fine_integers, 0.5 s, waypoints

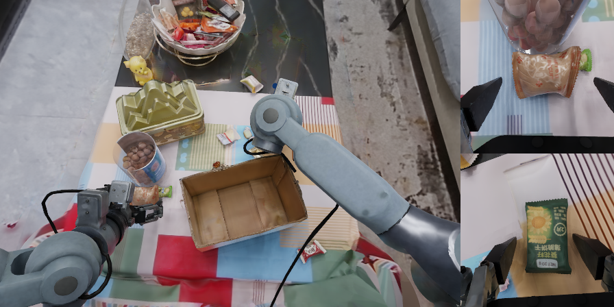R 676 -156 16, 43 -13 -89, -30 -95 -1, 69. L 441 180 39, 55 -2 -84, -3 -100 1, 101. Camera 289 -48 706, 40 2 -92, 6 -100 0
67551,-15639,1588,29606,-4557,7060,6861,44136,18034,3933,29960,-495,8936,10140

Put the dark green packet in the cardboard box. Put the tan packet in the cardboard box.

67799,-16006,892,29545,-4603,7070,6378,44816,18105,1840,30065,-420,8782,9656
